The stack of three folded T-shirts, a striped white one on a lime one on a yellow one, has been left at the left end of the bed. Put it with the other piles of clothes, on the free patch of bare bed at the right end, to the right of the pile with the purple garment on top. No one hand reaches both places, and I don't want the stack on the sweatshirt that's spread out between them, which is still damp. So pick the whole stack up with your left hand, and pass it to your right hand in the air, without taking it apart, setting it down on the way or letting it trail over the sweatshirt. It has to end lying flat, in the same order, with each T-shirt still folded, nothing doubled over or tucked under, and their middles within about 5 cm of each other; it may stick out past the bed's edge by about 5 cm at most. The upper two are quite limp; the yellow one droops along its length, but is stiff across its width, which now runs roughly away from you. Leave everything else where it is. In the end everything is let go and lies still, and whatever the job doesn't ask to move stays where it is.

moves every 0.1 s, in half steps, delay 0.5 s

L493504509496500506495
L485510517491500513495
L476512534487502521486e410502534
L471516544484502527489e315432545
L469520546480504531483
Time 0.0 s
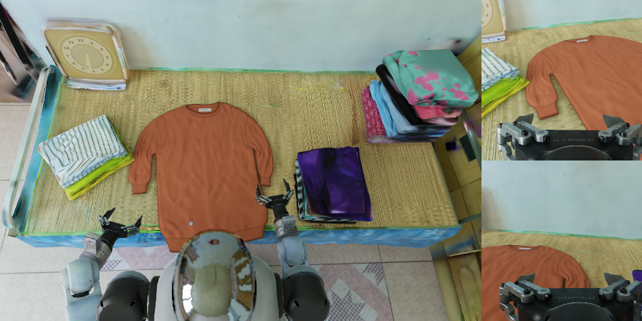C566 R548790358481527594598499520104e571768196 L418792325521558579597500474104e429754179

L472532534474506534488
L470536532474506534482e310334655
L466534534476506534488
L464530537478504532482
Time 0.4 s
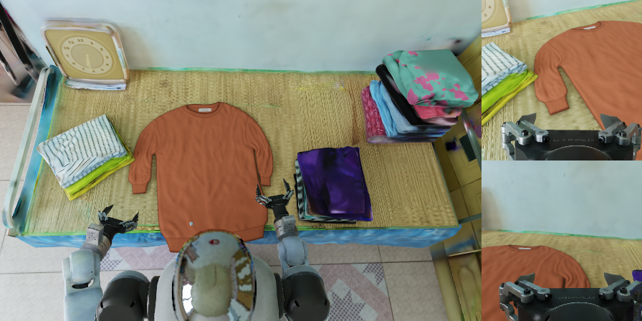C566 R548790358481527594598499520104e571768196 L413795330513565575597509476094e416750185

L461526539478502532488e442402676
L461524543478504534482e466418673
L461524545480504533488
L461528541478502532482
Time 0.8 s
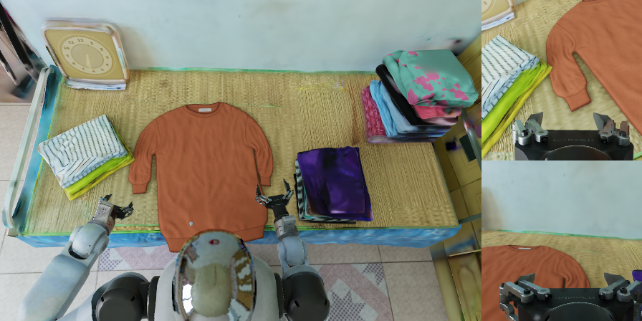C566 R548790358481527594598499520104e571768196 L406799339498577564592526472074e373721210

L447518550478502536488e539400686
L452524555482502531483e556416675
L447530548486502527488
L456530533487500521492
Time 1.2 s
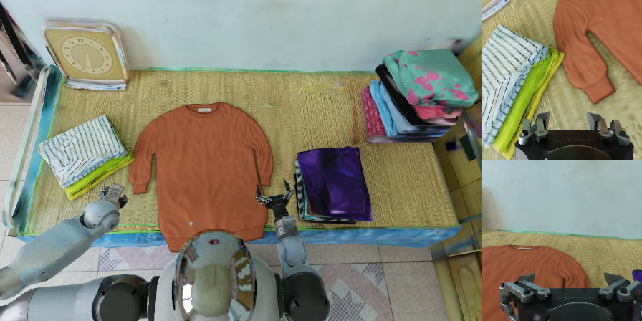C566 R548790358481527594598499520104e571768196 L399806347479584550583542464052e363699250

L467530522491500513493e548478579
L478528524497500508494e547476569
L473522516497500508500
L479520511496500506500
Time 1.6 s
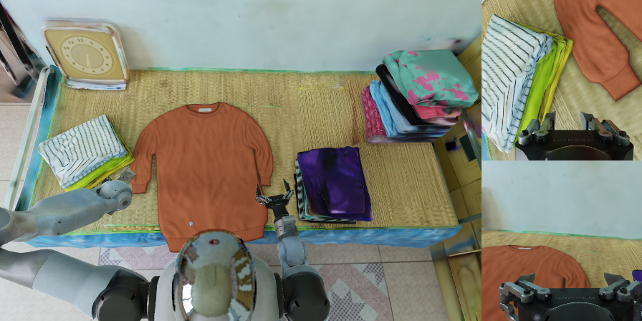C566 R548790358481527594598499520104e571768196 L390810356463584540574552458035e368686279

L485518509e533484538
L490514507e539476543
L487506509
L486506507498500504500
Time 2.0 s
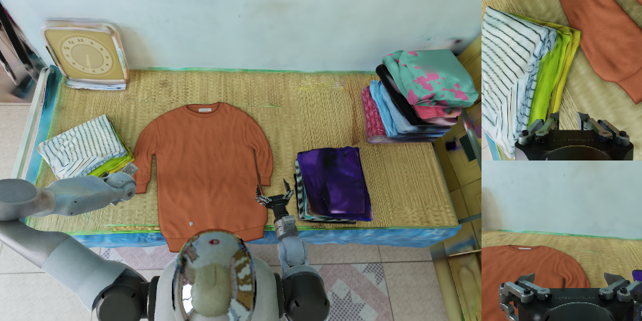C566 R548790358481527594598499520104e571768196 L384817361456583535569556455026e378682296

L490508507e532488530
L494510504e539484535
L490504507
L492502505
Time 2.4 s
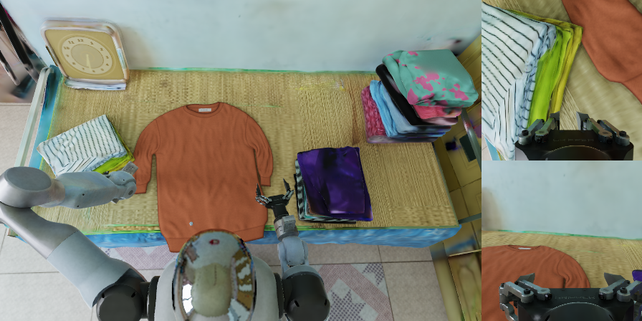C566 R548790358481527594598499520104e571768196 L382820362455582534568557454026e383680302

L496500502e509498507
hold
hold
hold
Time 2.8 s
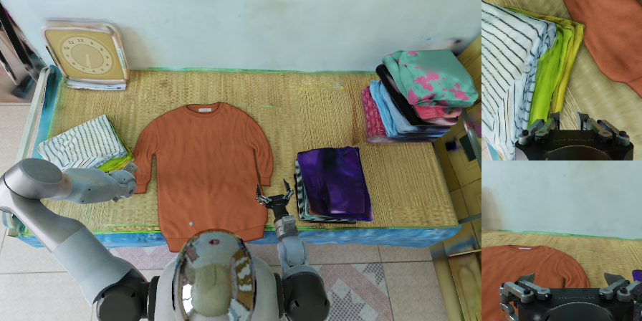C566 R548790358481527594598499520104e571768196 L381822363454582534568557454026e388679307

hold
L498502506500500502500
L497506508
L497508508
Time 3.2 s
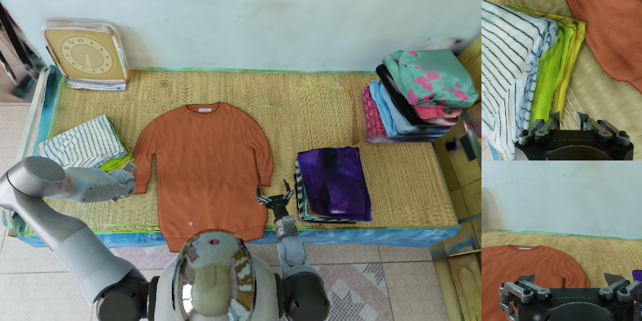C566 R548790358481527594598499520104e571768196 L380822363454582534568557453026e389678308

L496510506e525496520
L497510508e530494524
L493506509
L490508507
L494510504
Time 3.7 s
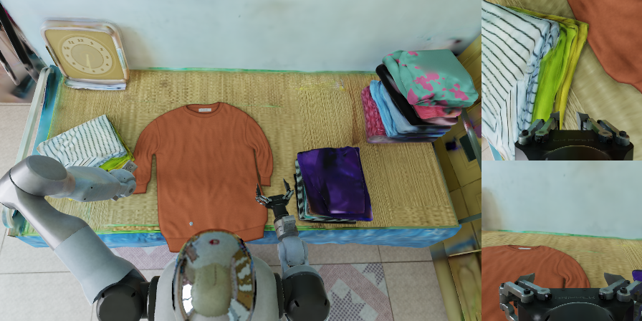C566 R548790358481527594598499520104e571768196 L380822364453582534567558454026e390678309

L494512504
L496512504e517504515
L496512504e519502515
L494510500
